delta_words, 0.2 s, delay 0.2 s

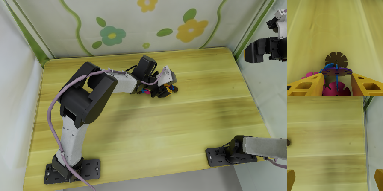R 408 422 365, -4 89 45, 99 -1 10, 94. L 148 691 384, 84 54 10, 12 -1 -99, 31. Camera 726, 4 90 44, 100 -5 0

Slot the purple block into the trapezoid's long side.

R right 0 L left 1 tipnear 1 tipleft 1 open 14
